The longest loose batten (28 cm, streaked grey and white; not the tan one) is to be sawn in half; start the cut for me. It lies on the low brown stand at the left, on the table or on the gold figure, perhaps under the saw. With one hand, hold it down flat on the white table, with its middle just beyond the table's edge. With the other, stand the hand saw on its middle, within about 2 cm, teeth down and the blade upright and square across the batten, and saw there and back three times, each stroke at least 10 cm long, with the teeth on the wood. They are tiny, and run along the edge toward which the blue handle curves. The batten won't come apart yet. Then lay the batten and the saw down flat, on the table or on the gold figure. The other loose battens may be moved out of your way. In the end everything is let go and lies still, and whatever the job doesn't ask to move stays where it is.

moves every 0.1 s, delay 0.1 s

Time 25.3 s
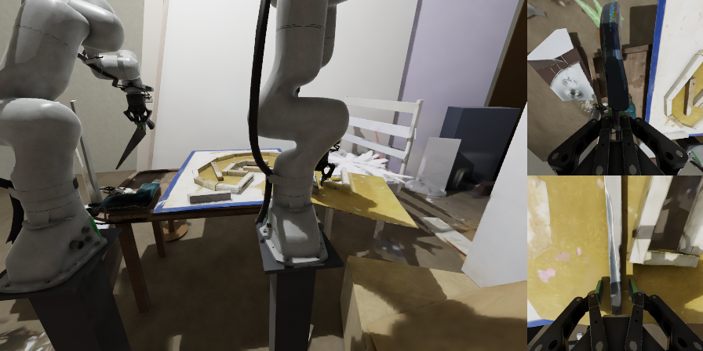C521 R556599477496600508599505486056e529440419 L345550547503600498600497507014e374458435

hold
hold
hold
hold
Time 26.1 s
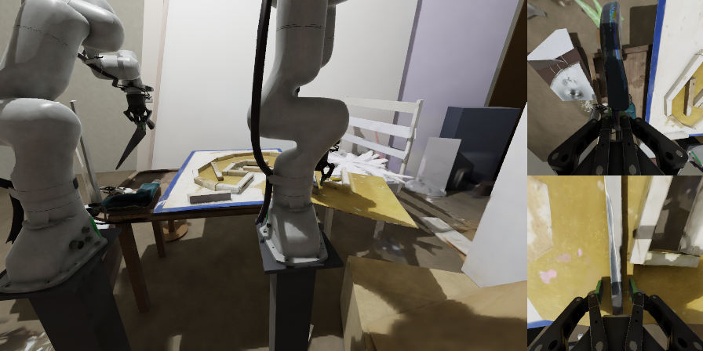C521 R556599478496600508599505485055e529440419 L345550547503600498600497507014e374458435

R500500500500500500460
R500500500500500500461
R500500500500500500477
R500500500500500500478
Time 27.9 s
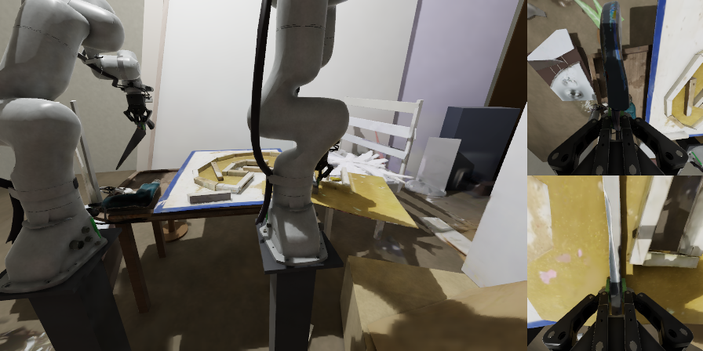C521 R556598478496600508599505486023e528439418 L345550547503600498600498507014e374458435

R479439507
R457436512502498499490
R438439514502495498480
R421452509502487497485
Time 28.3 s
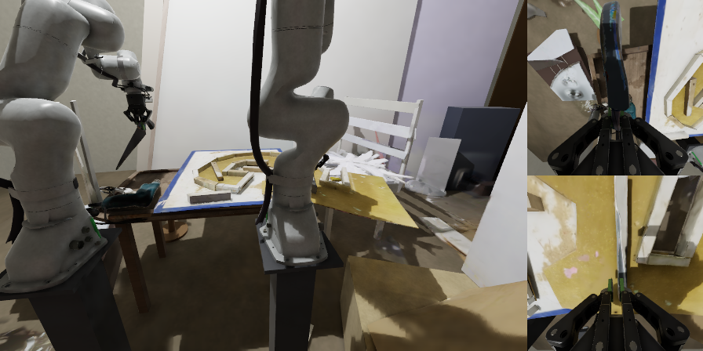C521 R549586483494600507599507487010e523437406 L345550547503600498600498507014e374458435

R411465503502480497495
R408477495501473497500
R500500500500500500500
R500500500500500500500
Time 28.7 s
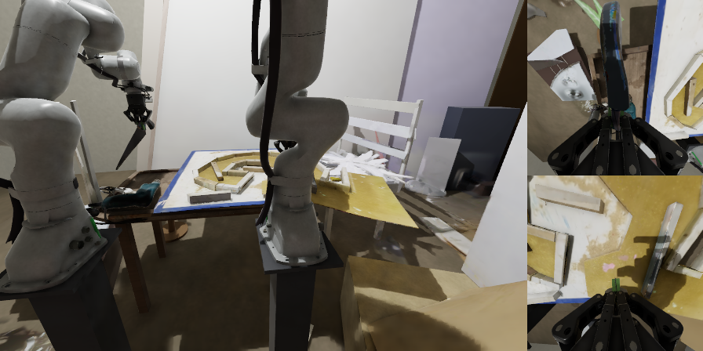C521 R524576487495600507600504508001e516437393 L345550547503600498600498507014e374458435

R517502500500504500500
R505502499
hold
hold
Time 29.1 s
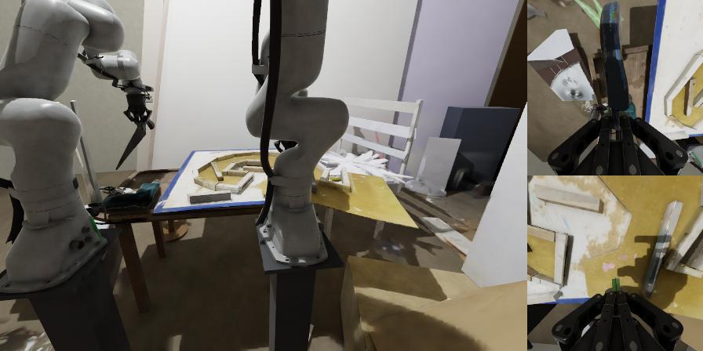C521 R527576487495600507600505505001e517437393 L345550547503600498600498507014e374458435

hold
R506499500500499499540
R512498499500500500540
R529498496500503500540
R544497493500506500540
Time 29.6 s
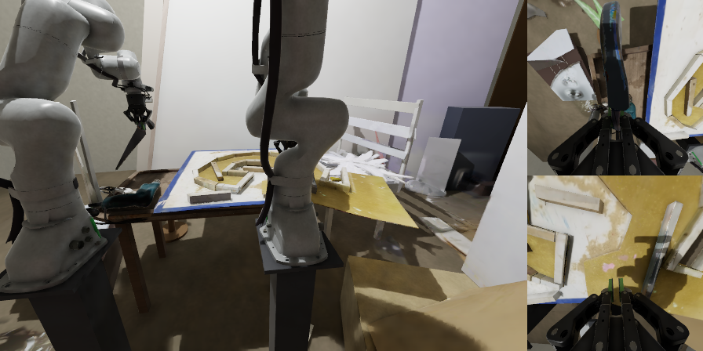C521 R527576487495600508600505505020e517437393 L344550547503600498600498507014e374458435

R557501490500510500529
R562504487499513500516
R557516486499513499500
R550527487499511499500
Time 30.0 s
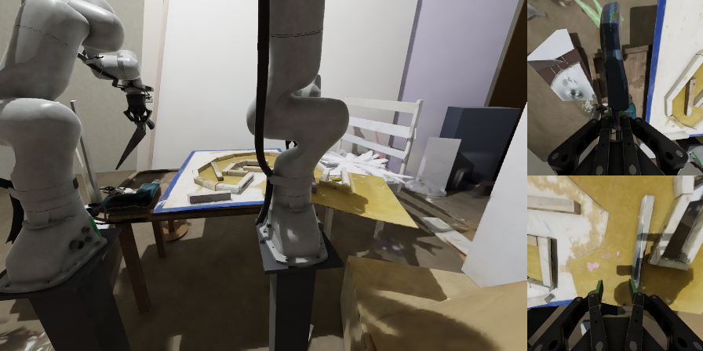C521 R542577485495600508600505495055e518437394 L344550547502600498600498507014e374458435

R537538489499507499500
R526546488498503500500
R516545489
R510540491
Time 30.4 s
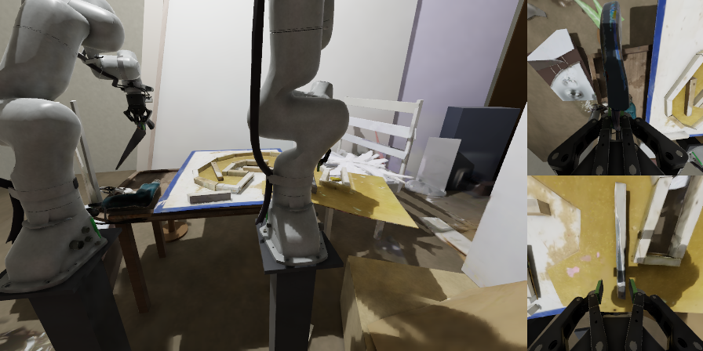C521 R553585482497600509599504488055e523437404 L344550547502600498600498507014e374458435

R505531494
R502524497
R501517500
R501514500
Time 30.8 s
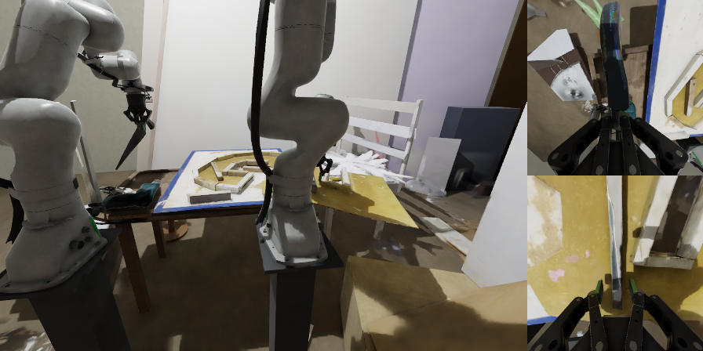C521 R554595480497600507599504488055e527439415 L344550547502600498600498507014e374458435

R501510500
R501508500
R501505500
R501502500
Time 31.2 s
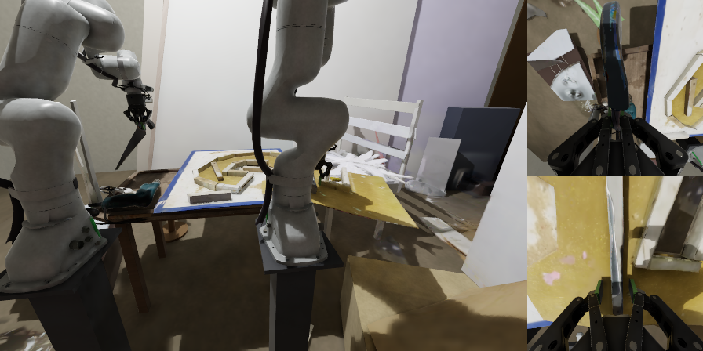C521 R554599480497600507599504488055e529440420 L344550547502600498600498507014e374458435

hold
hold
hold
hold
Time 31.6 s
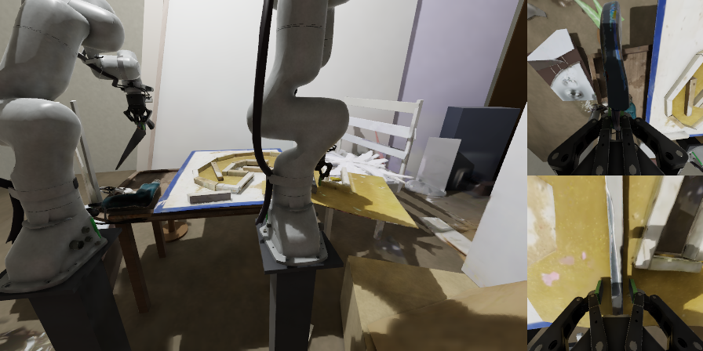C521 R554599480497600507599504488055e529440421 L344550547502600498600498507014e374458435

hold
R501500500500500500460
R501500500500500500460
R500500500500500500460
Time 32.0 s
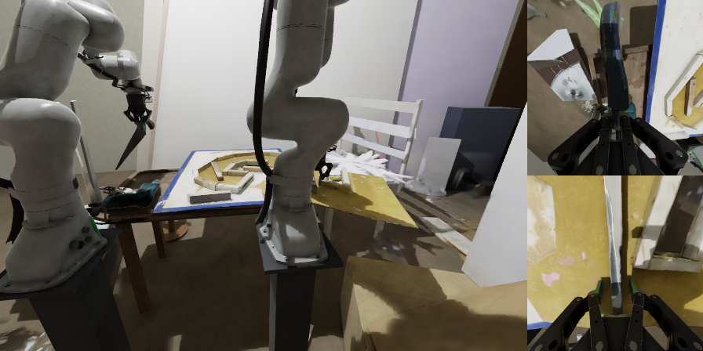C521 R555599480496600507599505487047e529440421 L344550547502600498600498507014e374458435

R500500500500500500461
R500500500500500500477
R500500500500500500478
R500500500500500500478
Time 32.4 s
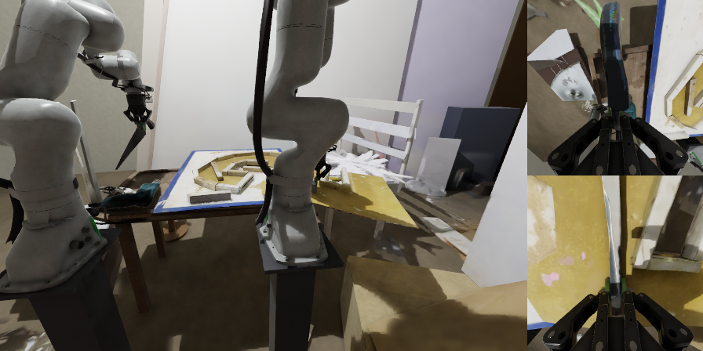C521 R555599480496600508599505487023e529440421 L344550547502600498600498507014e374458435

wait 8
R499497500
R499494501
R495483505
R492472509
R477457518
R464445524
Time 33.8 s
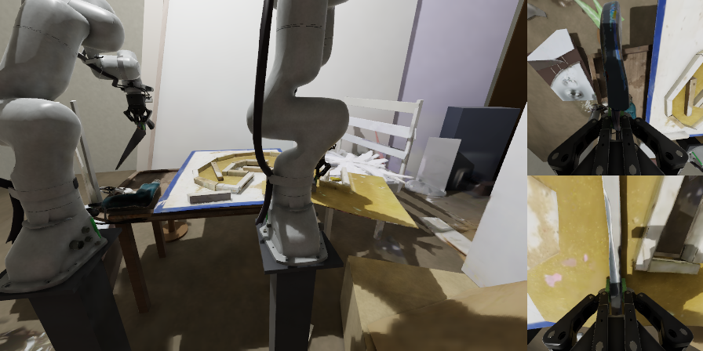C521 R554597482496600507599504488023e528440419 L344550547502600498600498507014e374458435

R444443525501501499490
R429446522502501497490
R418458512501498496490
R415468503501496496490
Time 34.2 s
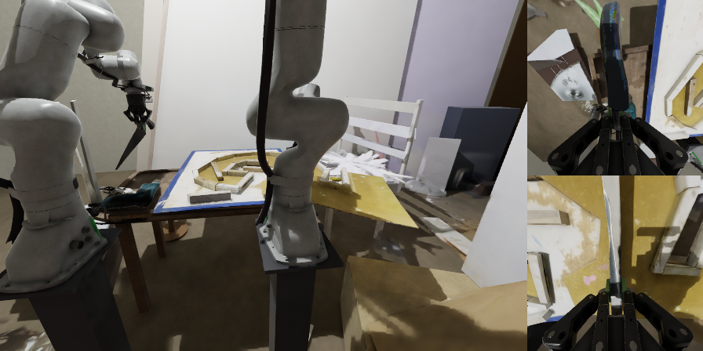C521 R537584492495600508599506488023e522437408 L344550547502600498600498507014e374458435

R415479493500490496490
R417486487500484496490
R418492480500476497490
R417495477500470497490
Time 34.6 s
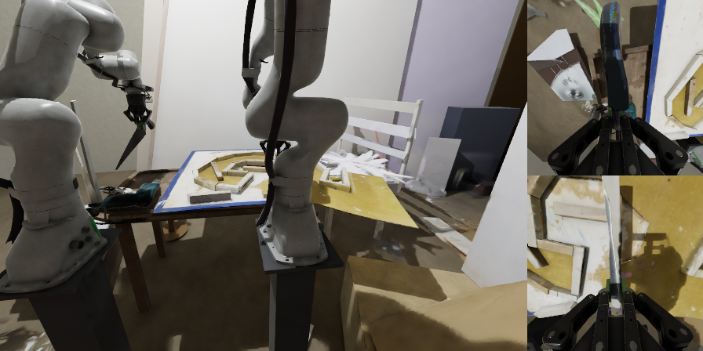C521 R509578493496600508600504502023e516437401 L344550547502600498600498507014e374458435

R418497473501465498490
R418499472501460498490
R419501472501456498490
R419504473501454498490
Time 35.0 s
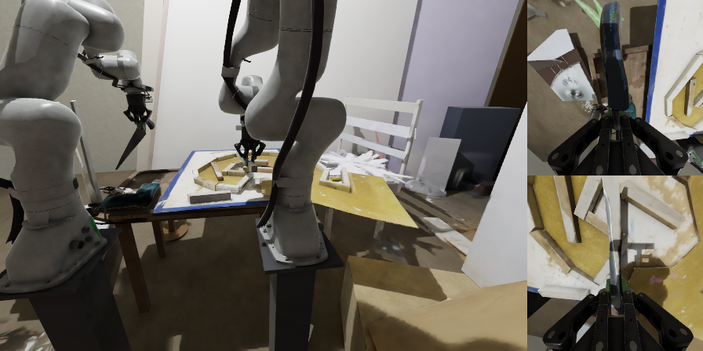C521 R483579486494600507592502538023e514437399 L344550547502600498600498507014e374458435

R417508473501454499490
R416513473500453500490
R416517472500453500490
R416520472500453499490
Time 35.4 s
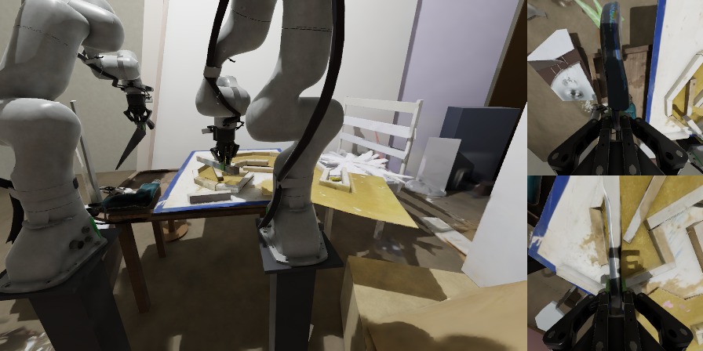C521 R457580476492600505563501577023e511438402 L344550547502600498600498507014e374458435

R417522471500455499490 L505501497
R418524470500456499490 L510503495
R423525472500461500490 L522507488
R428525474500465500490 L532509481
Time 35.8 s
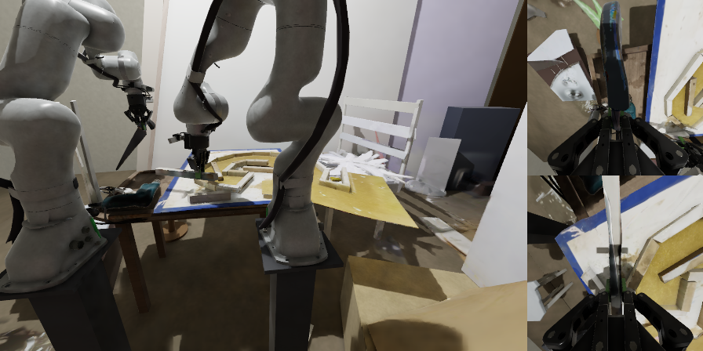C521 R436584467491600502527500596023e505439412 L345551547502600498600498507014e374458435

R440524478500473500490 L540510474
R449523482500479500490 L545509468
R461520487500486500490 L547508465
R470518492501492500490 L546507464
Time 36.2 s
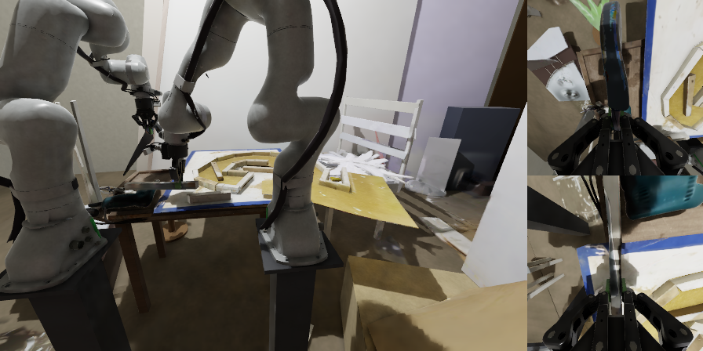C521 R415592457490600498493501600023e495445424 L357556542501600498600499505014e378455431

R479515497502496500490 L546507464
R485514500 L545508464
R491510501 L543508466
R494507503 L542507467
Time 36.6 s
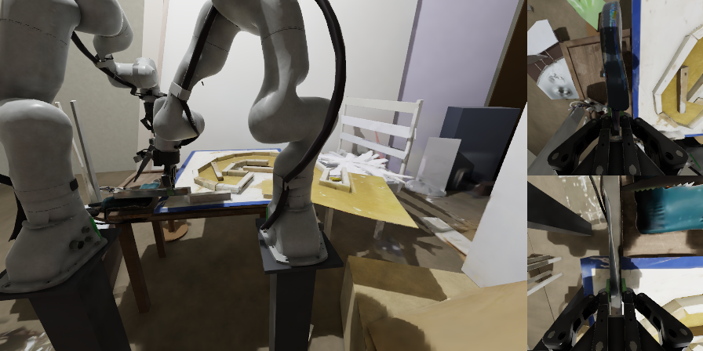C521 R409597455490599497487502599023e490449429 L371560534501600498600499505014e380451424

R496503504 L533504473
R497500504 L525501478
R498498504 L513498485
R498498504 L505495491
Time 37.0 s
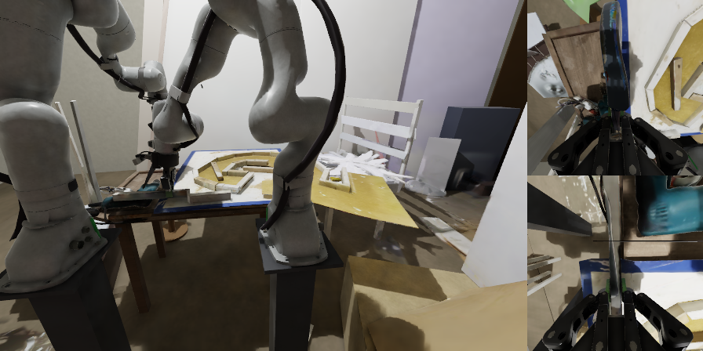C521 R408599455490600497487502599023e488450431 L381563528501600497600499505014e381449420

R499498503 L501494494
R500499502 L500494495
L500494496
L500494496
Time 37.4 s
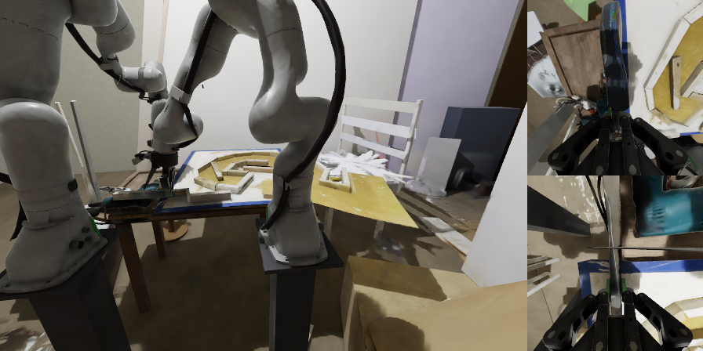C521 R407599455490600499487500599023e488450431 L382563527502600497600498505014e381448419

L500494496
L501496497
L501498498
hold
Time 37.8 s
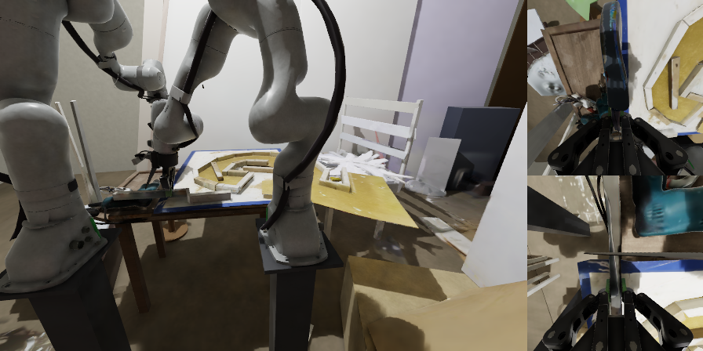C521 R407599455491600499488500599023e488450431 L382562526502600498600498507014e380447418

hold
L499502501
L499501502
L498501502
L499501502
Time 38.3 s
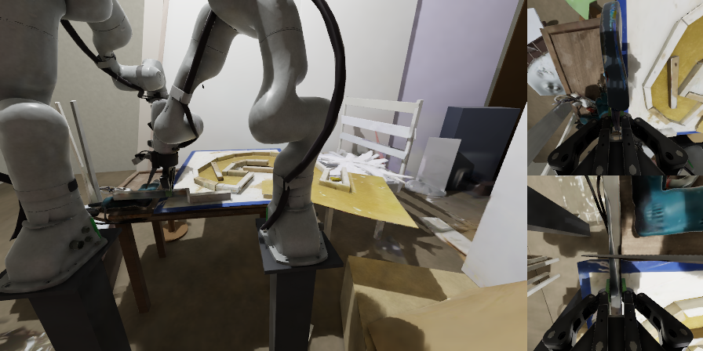C521 R407599455491600499488500599023e488450431 L382561525503600498600497507014e380447417

L499501502
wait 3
L500503501
R500501499 L500505501501500501490
R500502499 L501511500502500501490
R500503499 L501516498503500501490
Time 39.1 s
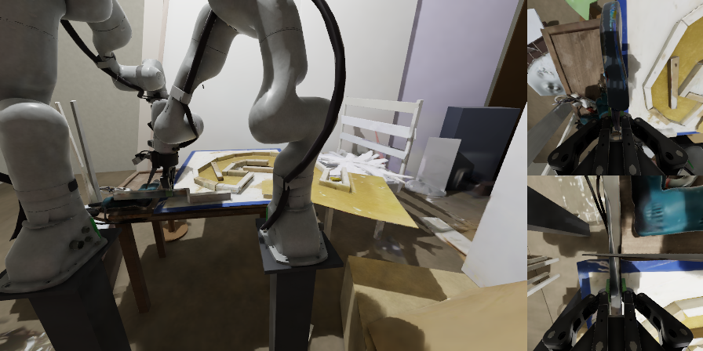C521 R408599456491600499488500599023e488450431 L382562525503600499600498507014e380447417

R500505499 L501521497504500501490
R500506499499501500490 L501523497504499501490
R500507499 L501519497503499501490
R500508500 L501515498
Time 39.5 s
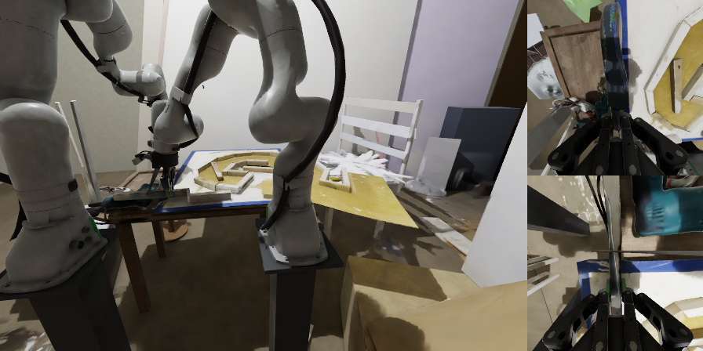C521 R408599455491600499487500599023e488451431 L382566525502600503600498507014e380447417

R500506501 L501510499
R499505501 L501507500
R499504502 L501506501
R499503502 L501505501
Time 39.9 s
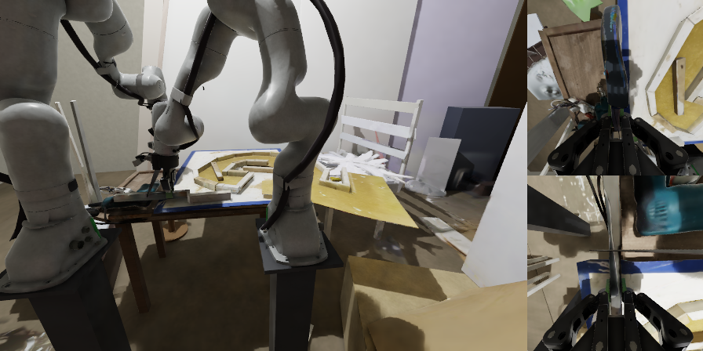C521 R408600455491600498488500599023e488451432 L382568525501600504600498507014e380447417

R499503502 L501505501
R499503502 L501505501
R499502501 L501504501
R498502501 L500503501
R498501500 L500501500
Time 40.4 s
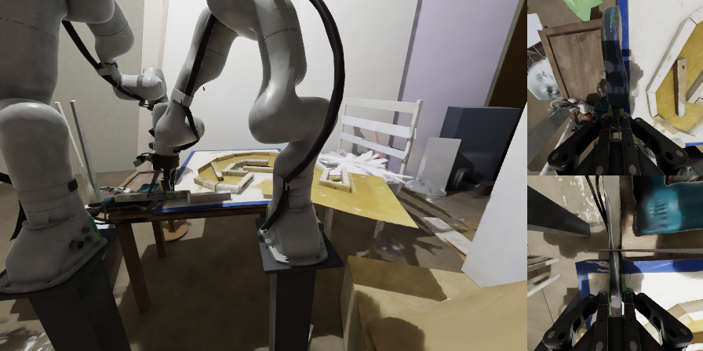C521 R408601455491600498488501599023e488452432 L382570525501600504600499507014e381447418

R498500500
hold
hold
hold
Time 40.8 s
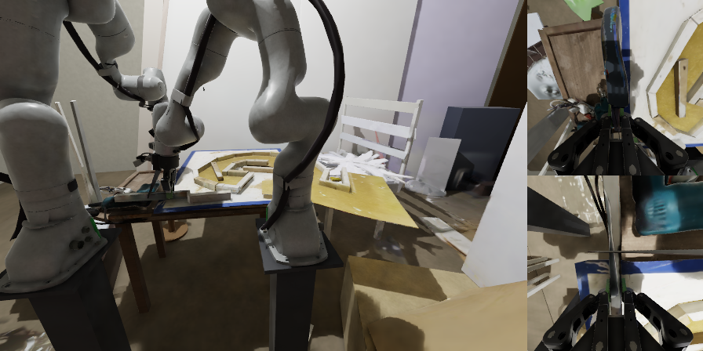C521 R408601456490600498488500599023e487452432 L382570525501600504600499508014e381447418

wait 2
R501501500
R501502500
R500503500
R500503499
R500503499
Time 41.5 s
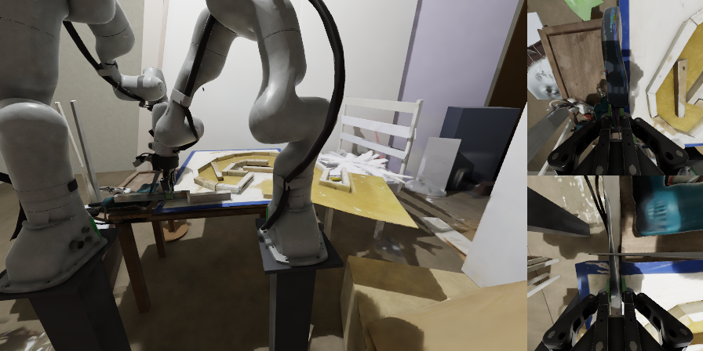C521 R407601455490600499488500599023e487452432 L382570525501600504600499508014e381447418

R500503499
R500503499
R500503499
R500503499
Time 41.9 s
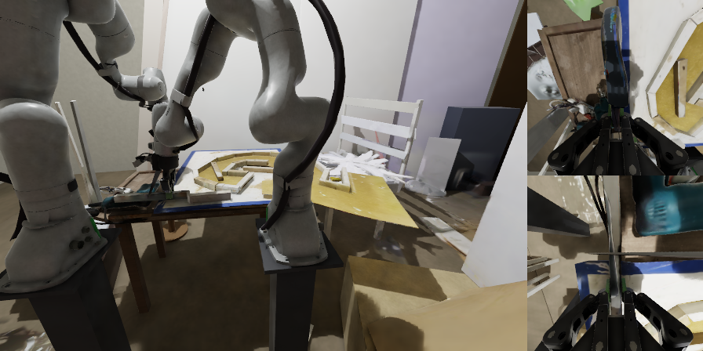C521 R407601455490600499488500599023e487452432 L382570525501600504600499508014e381447418

R500503499
R500503499
R500503499
R500503499
R500503499
R500503499
R500503499
R500503499
R500503499
R500503499 L501504490501500500490
R500503499 L502509481
R500503499 L505514459
R500503499 L508517440
R500503499 L509517424
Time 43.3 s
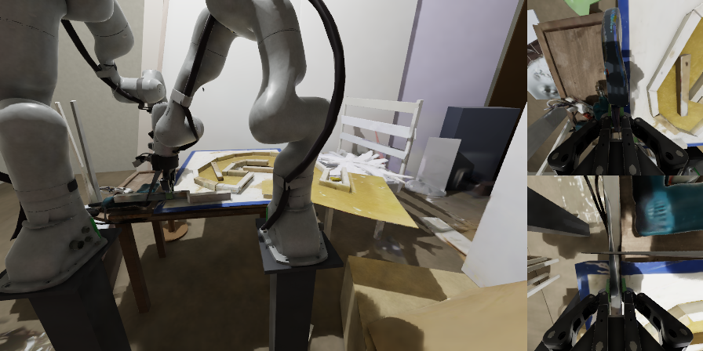C521 R407601455491600499488500599023e487452432 L383573520501600504600498507014e380446416

R500503499 L510515414
R500503499 L509510422
R500503499 L508506433503500499490
R500503499 L505501455505500499490
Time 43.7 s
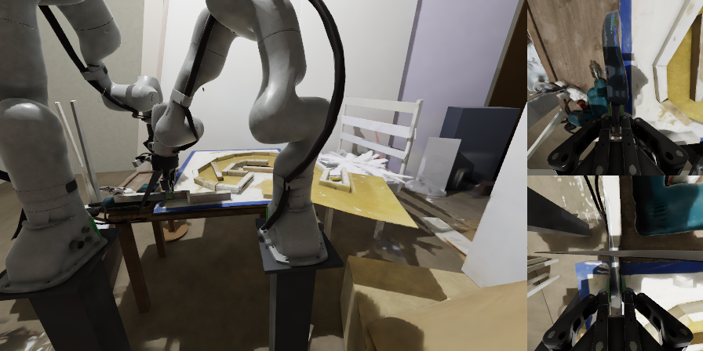C521 R407601455491600499488500599023e487452432 L386579499500600503600500507014e375441406

R500503499 L503499473506499499490
R500503499 L500496498507499500490
R500503499 L498495516508499501490
R500503499 L494493541508499502490
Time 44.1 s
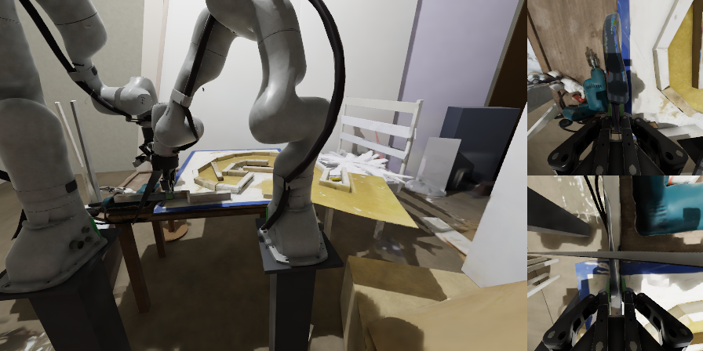C521 R407601455491600499488500599023e487452432 L387580491502600506600498507014e369439399

R500503499 L492492560507499502490
R500503499 L489492579505500502490
R500503499 L486496592503500504490
R500503499 L486503585501500505490
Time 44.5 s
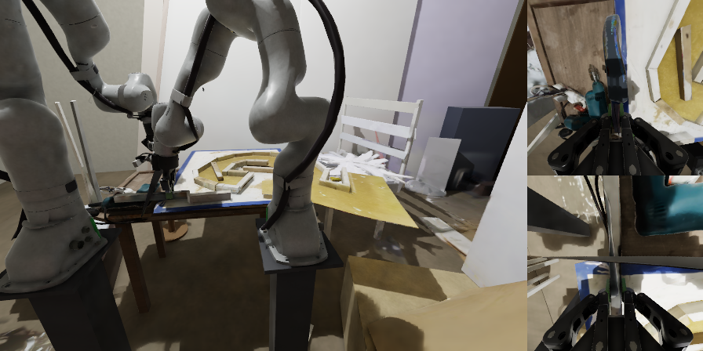C521 R407601455491600499488500599023e487452432 L386575504505599515600494508014e372440403

R500503499 L488508575499500505490
R500503499 L494513553498501505490
R500503499 L497514536497501504490
R500503499 L500514512497500502490e506510519
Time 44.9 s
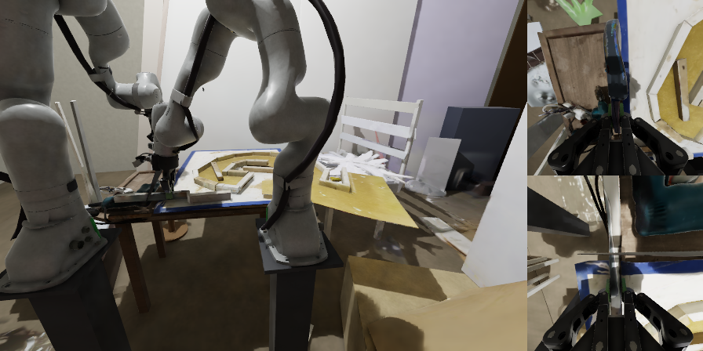C521 R407601455491600499488500599023e487452432 L382574523502599515600496508014e380445414

R500503499 L502513494e499503506
R500503499 L503513468
R500503499 L504514448
R500503499 L507513428
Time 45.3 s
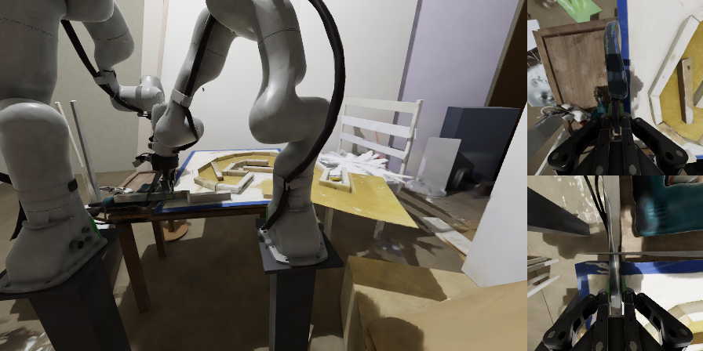C521 R407601455491600499488500599023e487452432 L383578521502599513600498507014e380446416

R500503499 L511509415
R500503499 L512504421
R500503499 L511501431503500499490
R500503499 L507498453505500499490
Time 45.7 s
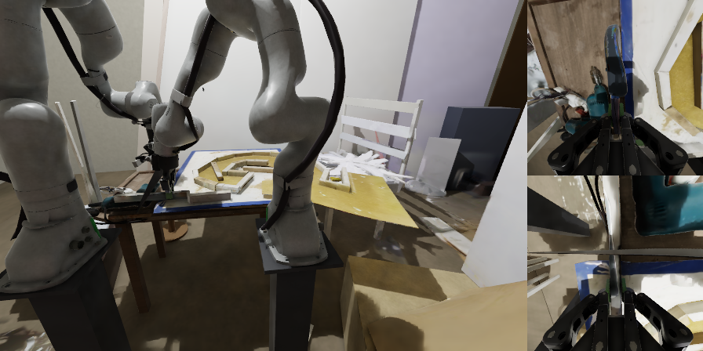C521 R407601455491600499488500599023e487452432 L385583501500599512600500507014e376442408

R500503499 L504497472507500499490
R500503499 L501496496508499499490
R500503499 L499497515508499500490
R500503499 L496497539508499501490
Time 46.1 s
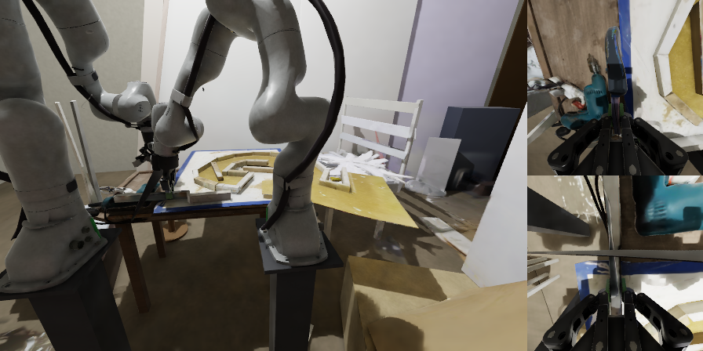C521 R407601455491600499488500599023e487452432 L386583493501599517600498507014e371440401

R500503499 L493498559507499501490
R500503499 L490500579505500502490
R500503499 L487504591503500504490
R500503499 L489510585501500505490
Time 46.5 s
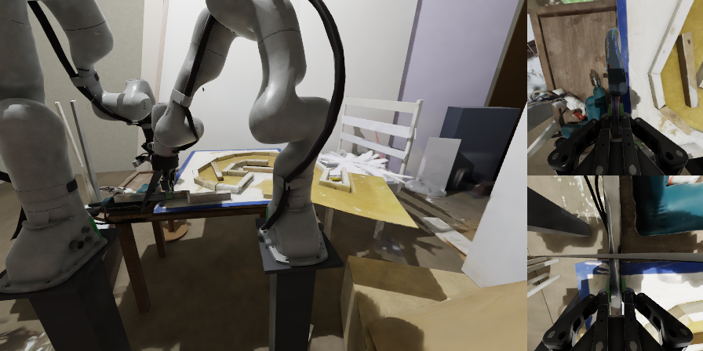C521 R407601455491600499488500599023e487452432 L385579506504597524600494508014e373441405

R500503499 L492514574499501504490
R500503499 L496517553498501503490
R500503499 L498516535498501502490
R500503499 L501515511
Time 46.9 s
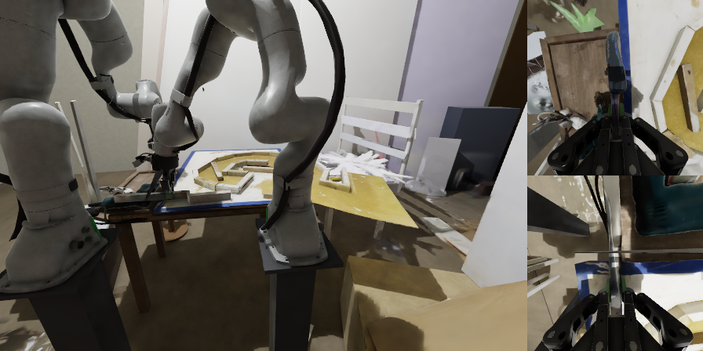C521 R407601455491600499488500599023e487452432 L382580525501597524600497508014e380447417

R500503499 L503513492498500501490
R500503499 L506512467
R500503499 L508511446498500500490
R500503499 L511509427
